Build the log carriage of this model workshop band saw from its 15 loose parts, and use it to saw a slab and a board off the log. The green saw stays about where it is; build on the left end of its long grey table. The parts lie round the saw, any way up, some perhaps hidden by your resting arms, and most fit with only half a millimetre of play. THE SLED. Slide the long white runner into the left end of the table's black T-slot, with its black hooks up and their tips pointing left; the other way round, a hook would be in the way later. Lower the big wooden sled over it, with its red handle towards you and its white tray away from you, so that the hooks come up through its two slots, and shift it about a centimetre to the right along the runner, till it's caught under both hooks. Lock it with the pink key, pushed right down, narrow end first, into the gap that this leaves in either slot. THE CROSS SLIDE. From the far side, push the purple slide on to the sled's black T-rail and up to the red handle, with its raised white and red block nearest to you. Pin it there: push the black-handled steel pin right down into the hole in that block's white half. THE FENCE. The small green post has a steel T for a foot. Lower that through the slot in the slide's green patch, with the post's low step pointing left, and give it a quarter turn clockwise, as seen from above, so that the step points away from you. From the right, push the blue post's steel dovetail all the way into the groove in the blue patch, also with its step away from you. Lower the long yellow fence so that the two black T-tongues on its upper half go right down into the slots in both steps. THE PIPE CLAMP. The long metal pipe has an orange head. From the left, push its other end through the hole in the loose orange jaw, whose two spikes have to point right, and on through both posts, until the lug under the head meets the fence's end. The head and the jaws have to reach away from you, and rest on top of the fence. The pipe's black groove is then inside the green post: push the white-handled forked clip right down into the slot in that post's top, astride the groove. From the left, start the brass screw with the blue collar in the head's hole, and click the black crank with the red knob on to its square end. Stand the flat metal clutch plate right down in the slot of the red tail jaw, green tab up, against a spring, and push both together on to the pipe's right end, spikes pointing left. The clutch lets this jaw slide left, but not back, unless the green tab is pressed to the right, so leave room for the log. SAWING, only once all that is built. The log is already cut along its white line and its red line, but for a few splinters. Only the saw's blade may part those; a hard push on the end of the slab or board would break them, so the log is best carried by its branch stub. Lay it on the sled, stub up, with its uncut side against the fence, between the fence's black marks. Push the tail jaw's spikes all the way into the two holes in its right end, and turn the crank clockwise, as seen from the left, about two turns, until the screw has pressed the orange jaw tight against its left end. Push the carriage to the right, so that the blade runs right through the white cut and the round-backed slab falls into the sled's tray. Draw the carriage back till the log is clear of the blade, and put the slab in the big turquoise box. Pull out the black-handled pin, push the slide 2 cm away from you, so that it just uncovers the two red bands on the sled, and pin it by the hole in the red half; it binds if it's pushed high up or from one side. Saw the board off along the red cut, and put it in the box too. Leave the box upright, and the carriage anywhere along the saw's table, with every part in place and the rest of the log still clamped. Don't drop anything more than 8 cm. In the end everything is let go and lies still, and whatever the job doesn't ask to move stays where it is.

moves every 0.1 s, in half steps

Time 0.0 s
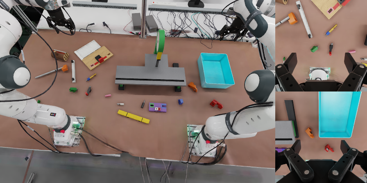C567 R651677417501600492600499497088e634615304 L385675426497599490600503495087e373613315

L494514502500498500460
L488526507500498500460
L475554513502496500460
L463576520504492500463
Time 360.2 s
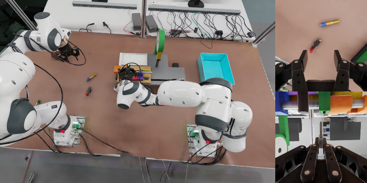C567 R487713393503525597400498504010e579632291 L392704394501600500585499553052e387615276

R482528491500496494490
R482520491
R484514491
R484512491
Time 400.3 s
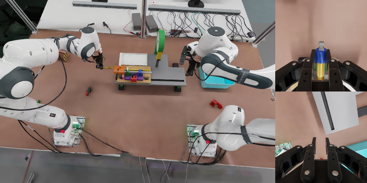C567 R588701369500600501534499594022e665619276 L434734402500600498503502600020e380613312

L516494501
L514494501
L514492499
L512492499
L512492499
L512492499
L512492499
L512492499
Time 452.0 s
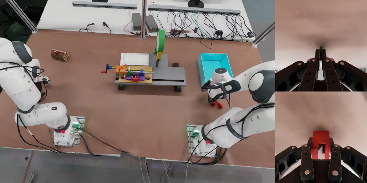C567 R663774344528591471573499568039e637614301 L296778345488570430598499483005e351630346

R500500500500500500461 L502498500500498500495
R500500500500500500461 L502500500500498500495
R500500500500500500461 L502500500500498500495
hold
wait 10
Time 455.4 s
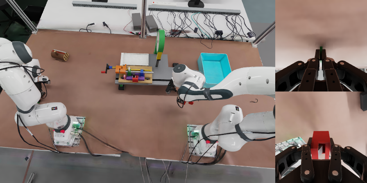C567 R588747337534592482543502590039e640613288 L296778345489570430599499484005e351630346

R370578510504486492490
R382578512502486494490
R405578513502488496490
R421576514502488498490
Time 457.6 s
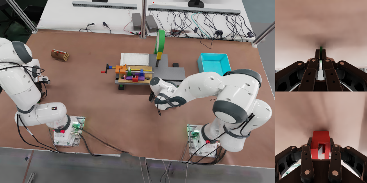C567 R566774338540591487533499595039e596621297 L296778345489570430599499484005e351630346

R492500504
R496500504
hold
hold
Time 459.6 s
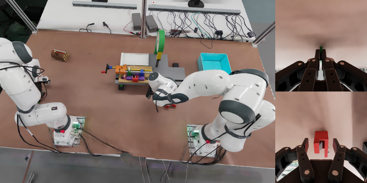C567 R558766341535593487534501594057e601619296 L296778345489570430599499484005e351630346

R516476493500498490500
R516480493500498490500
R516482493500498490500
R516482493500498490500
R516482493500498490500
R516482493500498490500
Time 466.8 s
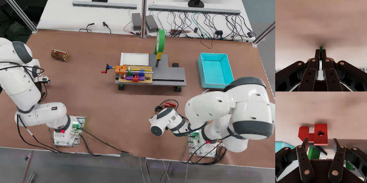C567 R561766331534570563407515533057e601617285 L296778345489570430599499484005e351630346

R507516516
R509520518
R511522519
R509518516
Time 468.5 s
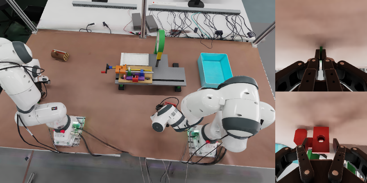C567 R565772337534570563407517532057e596620287 L296778345489570430599499484005e351630346

R498502502502500502460
R500502500502500502460
R500502500500500502460
R500500500500500502460
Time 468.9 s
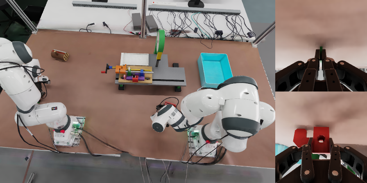C567 R564772337534570563407516532037e596620287 L296778345489570430599499484005e351630346

R500500500500500500463
R500500500500500500463
R500500500500500500463
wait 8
R500486500 L500484500
R500472500 L500466500
R496448500500498502490 L506444502502502498495
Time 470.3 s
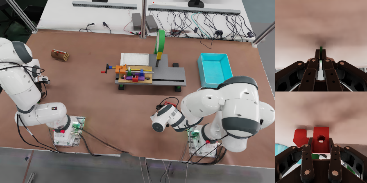C567 R564772337533570563406516532037e596620287 L296777345489570429599499484005e352630345

R494426502 L510426505504502496495
R482404507500490502490 L531410510509504490495
R474388509498486502490 L547402514513506485495
R455378514496478504490 L583396516519506477495
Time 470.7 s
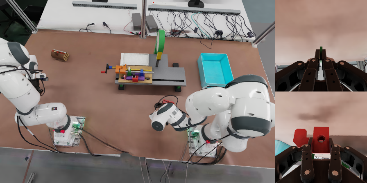C567 R558763339528570565405514526037e604617287 L298767347491571430598495482005e354624338

R441372521496474504490 L617394518523508473495
R421370530498470504490 L647396521524510469495
R404370539500468506490 L663398524526512467495
R390376546502466506490 L669404524528512467495
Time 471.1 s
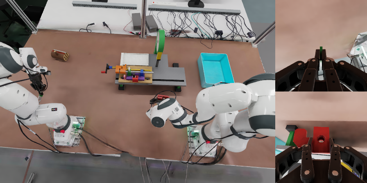C567 R545747344516573567401510512037e615613286 L317754352501577437596481477005e359616321

R382382550502464506490 L669408524530512468495
R376392552502462506490 L665414524530512468495
R373396554502462506490 L663416522531514470495
R379400560502464506490 L661418522531514470495
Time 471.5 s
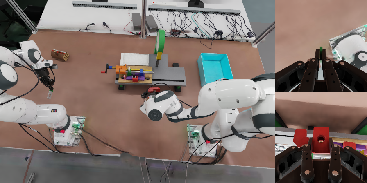C567 R526732352500572569400506494037e618613287 L343742358512584447589468469005e364611303

R383404564502464506490 L659418522531514472495
R393414565504466504490 L657418522531514472495
R399424567506468504490 L655418522531514472495
R411436567506472502490 L653420522531514474495
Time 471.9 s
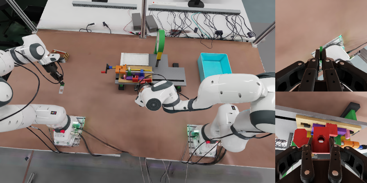C567 R511719361486571569403502478037e617613289 L368731364523587457581459458005e365611289

R417444564506476502490 L651420522531512474495e505516400
R429452560506478500490 L649422523533512476495e503516410
R437456555506480500490 L647422523533512476495
R448462547504484500490 L645424525533512476495
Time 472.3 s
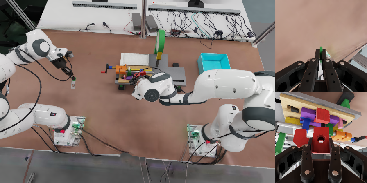C567 R502713370479570569405502469037e613614290 L392719369534588467571453447005e365613280

R458466540504486500490 L646424531535512478495
R467472530504490500490 L646424535535510478495
R473478519502494500490 L646422539537510478495
R478482509 L646422541537510478495
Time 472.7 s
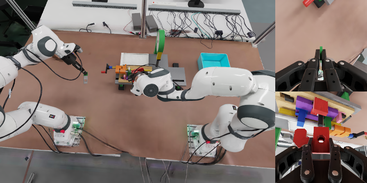C567 R499711375476568569406502465037e611615292 L417709374544587478560453435005e363614276

R482486503 L644420543537510478495
R486486501 L646420543537510480495
R488488499 L646420543535510480495
R490488499 L648420545535508480495
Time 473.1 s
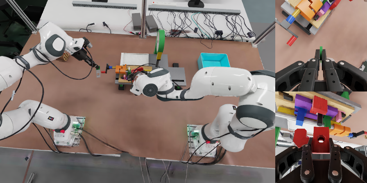C567 R498710376476568569406502465037e611615292 L440698379554584490550459424005e362614276

R490488499 L651422547535508480495
R490488499 L649428551535508480495
R490488499 L649434553533508482495
R490488499 L643446549531508484495
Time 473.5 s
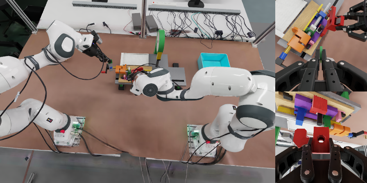C567 R498710376476568569407502465037e611615292 L462686383563578502542468415005e363613279

R492488498 L637452547527506487495
R494492498 L626462540525506487495
R496498496 L616468532523504487495
R498500496 L601478523521504489495
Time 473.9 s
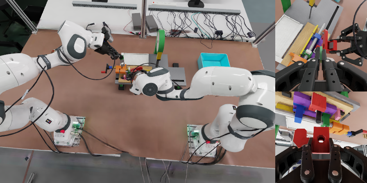C567 R497709376475568569407503464037e611615292 L481681386568572508537476410005e367612285

R500502496 L589486516520502491495
R500502496 L572496504516502493495
R500502496 L562504497514500493495
R500502496 L546512490510500496495
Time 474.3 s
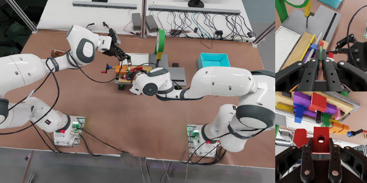C567 R497709376475568569407503464037e611615292 L491681384571569512534480408005e370611288

R500502496 L533518484508498498495
R500502496 L519520489
L510518492
L502512498
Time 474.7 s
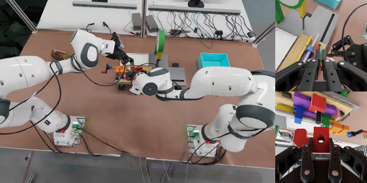C567 R497709376475568569407502464037e611615292 L495683381572569512533481408005e371611289

L498506504
L498502508
L498500508
L498502506
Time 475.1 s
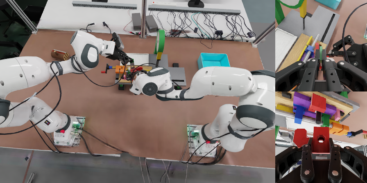C567 R497709376475568569407502464037e611615292 L495684381572568513534482408005e371611289

L498502504
L498502504
L498500504
L498500504
L498500504
L498500504
L498500504
L498500504
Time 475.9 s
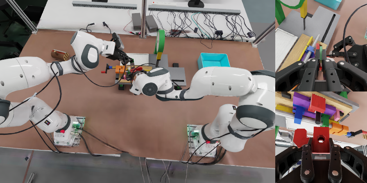C567 R497709375475568569407502464037e610615292 L495684381572568514534482408005e371611289

L498502504
L496500504
L496500504
L496500504
L496504504
L498508504498502500495
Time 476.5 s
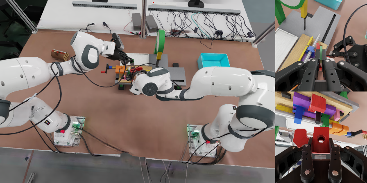C567 R497709375475568569407502464037e610615292 L495684382572568514534483408005e371611289

L498512502
L500516502
L502518502498504502495
L502518502
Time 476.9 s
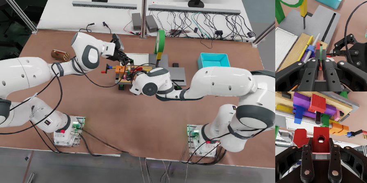C567 R497709376475568569407502464037e610615292 L495686381572568513534483407005e372611289

L502512504
L502508504
L502502502
hold
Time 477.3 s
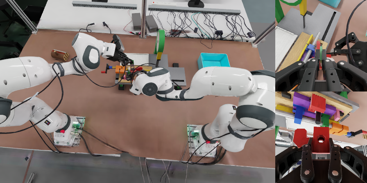C567 R497709375475568569407502464037e610615292 L495687382571569513533483407005e372611290

hold
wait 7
L502498504
L504498504
L504498504
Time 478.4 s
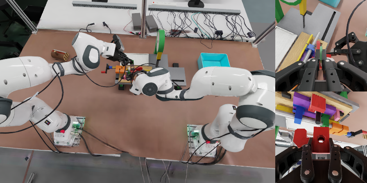C567 R497709375475568569407502464037e610615292 L495687382571569512533482407005e372611290

L502498502
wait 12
L502506500
L502510498
L504512498
L504514498
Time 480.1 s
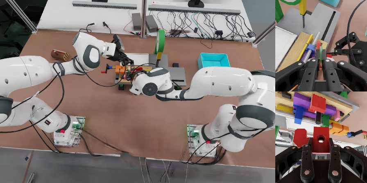C567 R497709375475568569407502464037e610615292 L495688382571569512532482407005e373611291

L504514496
L504514496
L504510496
L502508496
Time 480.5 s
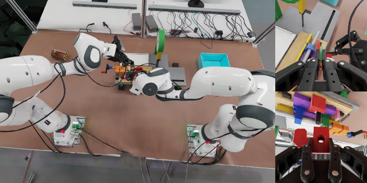C567 R497709375475568569407502464037e610615292 L495690382571569511532481407005e373611292

L502504498
hold
hold
L502506498
L502510496
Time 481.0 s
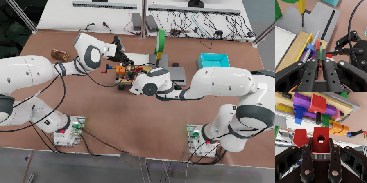C567 R497709376475568569407503464037e610615292 L496690382572569511532481407005e373611292

L502518496
L500522494
R496496498 L500528492
R496496498 L498530490
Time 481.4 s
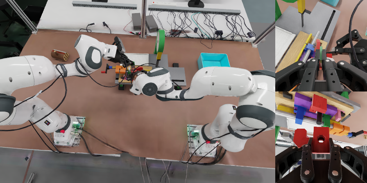C567 R498709376476568569407503464037e610615292 L496692382572569511532481407005e374611293

R496496498 L498530490
R496496498 L498528490
R496496498 L496522492
R496496498 L496520492
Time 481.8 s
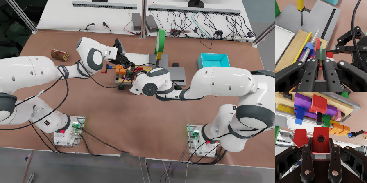C567 R498709376476569569407503464037e610615292 L496695381572569511532481407005e375611294

R496496498 L496520492
R496496498 L496520492
R496496498 L496520492
R496496498 L496516494
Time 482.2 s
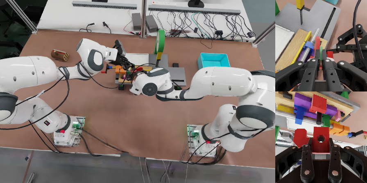C567 R498709376476569569407503464037e610615292 L496697381572569511532481407005e375611294

R496496498 L496512494
R496496498 L496510494
R498498498 L496508494
L498506494
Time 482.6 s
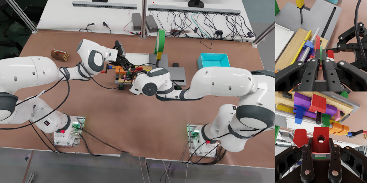C567 R497709376476568569407503464037e611615292 L496698380572569511532482407005e375611294

L498504496
L498504496
L498504496
L498504496
L498504496
L498504496
L498504496
L498504496
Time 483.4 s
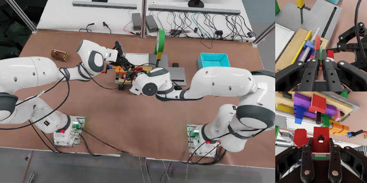C567 R497709375476568569407503464037e611615292 L496698380572569512533482407005e375611294

L496502496
L496502498
hold
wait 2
L498498498500500500514
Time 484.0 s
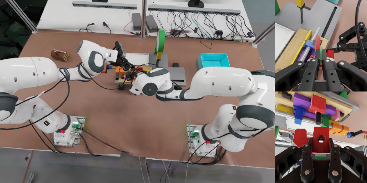C567 R497709375475569569407502464037e611615292 L496698380572569512533482407005e375611294

L500496500500500500512
L500496500500500500512
R504500504
R508502508 L496492500
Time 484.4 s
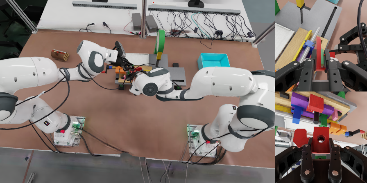C567 R496708374474568568407501463037e611615291 L496698380572569512533482407017e375611294

R508504508 L492488498
R508504508 L484482497
R508504508 L476474497
R508504508 L470468496
R508504508 L466464494
R508504508 L462468492
R506504506 L461472490
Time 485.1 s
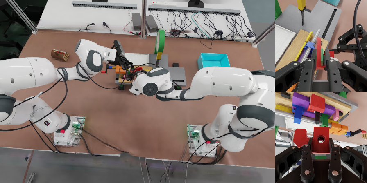C567 R497708375475568568407502464037e611615291 L495695380572568513533483407017e374611293

R504504504 L465478490
L471484489
L476488491
L478490491
